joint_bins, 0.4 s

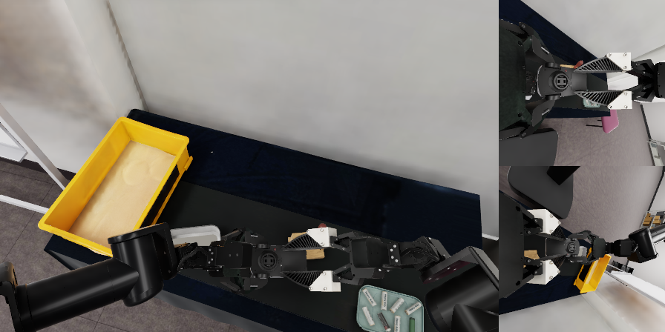R joints -35 -35 54 -77 -4 -8 63, 447 17 244, -6 75 -66, 93 29 24, 46. L joints -23 45 -61 -94 15 14 -21, 446 59 202, 38 -66 -65, -93 -29 -25, 76. Camera 179 20 1058, 51 17 -84, 31 -95 0

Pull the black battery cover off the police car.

128 128 128 128 128 128 128 2 128 128 128 128 127 128 128 255
